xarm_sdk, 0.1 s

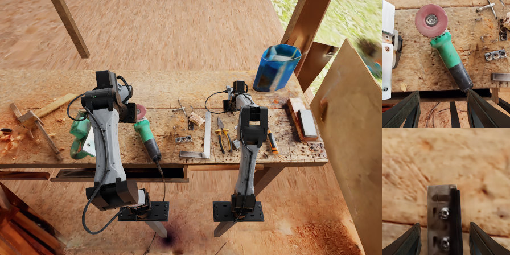R 559 -214 15, 51 8 -86, 15 -99 -1, 51. L 277 242 300, 45 0 -89, -1 -100 -1, 51. Camera -184 4 918, 56 0 -83, 0 -100 1
right.set_servo_cartesian([559.5, -213.8, 15.1, -179.4, -31.1, 8.2])
right.set_gripper_position(443)
left.set_servo_cartesian([277.5, 242.4, 300.0, -179.3, -27.0, -0.9])
left.set_gripper_position(441)

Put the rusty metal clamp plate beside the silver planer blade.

right.set_servo_cartesian([568.0, -208.4, 75.3, -180.0, -34.0, 10.9])
right.set_gripper_position(543)
left.set_gripper_position(444)
